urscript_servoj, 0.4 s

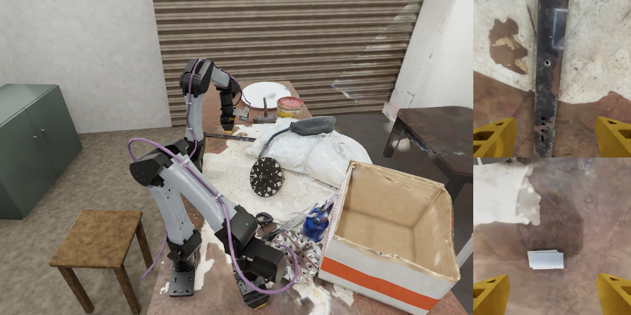R joints -35 76 42 -48 -8 -51, 195 -339 58, 18 5 -98, 29 -96 0, 65. L joints 61 99 66 -54 6 70, 168 494 68, 12 0 -99, -17 -99 -2, 59. Camera 130 -753 798, 4 81 -59, 100 -5 0
servoj([-0.6075, 1.3271, 0.7283, -0.8460, -0.1452, -0.8946]) # right
rq_move(76) # right
servoj([1.0582, 1.7246, 1.1496, -0.9403, 0.1000, 1.2237]) # left
rq_move(93) # left

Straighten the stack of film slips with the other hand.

servoj([-0.5975, 1.3349, 0.7213, -0.8566, -0.1330, -0.8974]) # right
servoj([1.0651, 1.7598, 1.1431, -0.9177, 0.1272, 1.2380]) # left
rq_move(91) # left
